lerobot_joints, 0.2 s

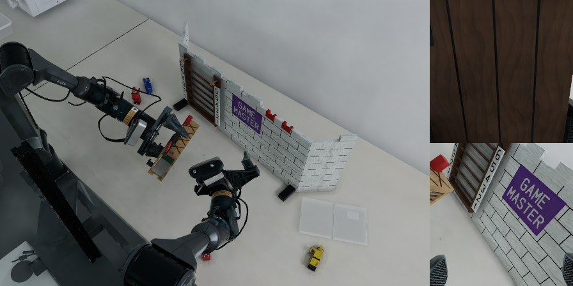R joints 15 77 -22 -42 -36 -1, 310 -132 191, 74 60 -30, 67 -59 46, 99. L joints -22 93 -35 73 -49 21, 270 28 152, 29 -87 -40, -59 17 -79, 87. Camera -108 -512 1010, 43 43 -79, 70 -71 -1
{"right_j1.pos": 15.1, "right_j2.pos": 77.2, "right_j3.pos": -21.9, "right_j4.pos": -42.0, "right_j5.pos": -36.5, "right_j6.pos": -0.7, "right_grip.pos": 99, "left_j1.pos": -22.0, "left_j2.pos": 93.4, "left_j3.pos": -34.9, "left_j4.pos": 72.6, "left_j5.pos": -48.6, "left_j6.pos": 20.5, "left_grip.pos": 87}

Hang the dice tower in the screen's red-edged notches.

{"right_j1.pos": 14.8, "right_j2.pos": 73.1, "right_j3.pos": -14.8, "right_j4.pos": -52.1, "right_j5.pos": -51.0, "right_j6.pos": -14.2, "right_grip.pos": 100, "left_j1.pos": -21.8, "left_j2.pos": 92.7, "left_j3.pos": -36.0, "left_j4.pos": 73.3, "left_j5.pos": -50.7, "left_j6.pos": 20.0, "left_grip.pos": 46}
